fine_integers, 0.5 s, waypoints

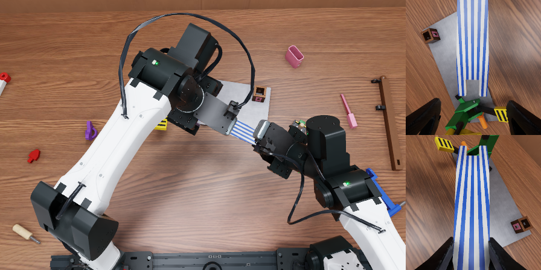R 264 -107 174, 53 57 -63, 83 -50 26, 30. L 321 22 228, 15 -29 -95, -82 50 -28, 61. Camera 27 32 912, 33 -1 -95, -2 -100 0
26443,-10654,17393,-22322,-14490,-12369,3016,32058,2214,22806,14835,-27153,5168,6109

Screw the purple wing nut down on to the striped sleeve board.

33792,-8833,18901,-18631,-15178,-10635,0,32015,7730,23612,18236,-24096,9799,4106
